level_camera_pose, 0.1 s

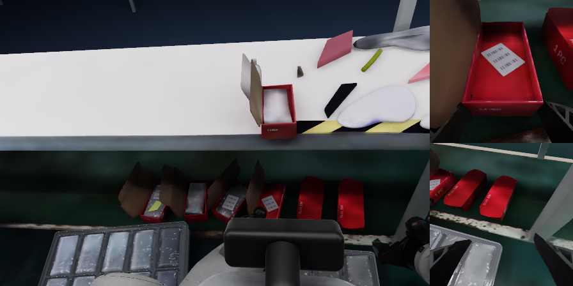R 318 833 440, -9 71 70, 99 0 13, 82. L 29 987 606, 24 65 73, 95 0 -31, 70. Camera 1006, -9 71 69, 99 13 0
R580708360491571570599500513082 L507747402524565573595500469070

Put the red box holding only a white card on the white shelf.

L507745401524564573595499469052
